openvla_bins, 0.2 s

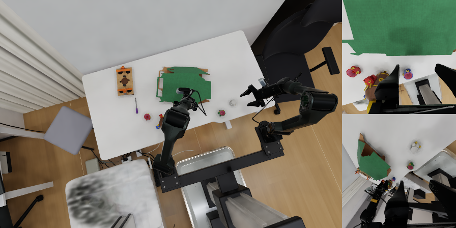R 439 -85 1104, -55 23 80, 63 75 21, 65. L 85 -43 1184, 0 11 99, 100 5 0, 87. Camera 1255, 0 -21 -98

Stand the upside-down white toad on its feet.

130 128 146 108 129 149 163 128 128 128 128 128 128 219
